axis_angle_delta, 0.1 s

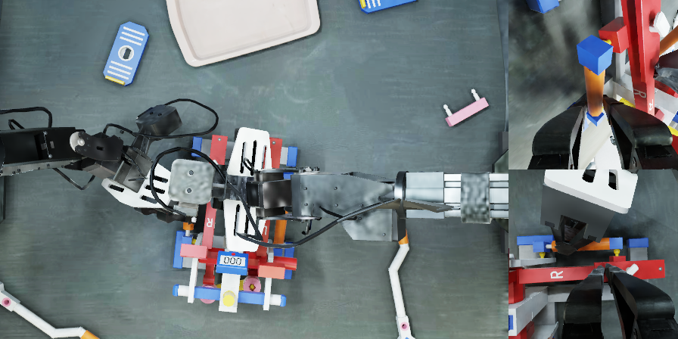R 5 51 88, 4 53 -85, 99 -11 -2, 0. L -36 93 41, -38 -60 -70, -18 -70 69, 14. Camera 3 6 871, 3 -2 -100, 0 -100 2

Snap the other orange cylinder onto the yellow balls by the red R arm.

right position: 0.1 -0.5 -1.1; rotation: -1.00 0.00 -0.01 1.5
left position: 0.0 -1.0 0.0; rotation: -0.19 -0.95 0.27 0.1; gripper: 0.0
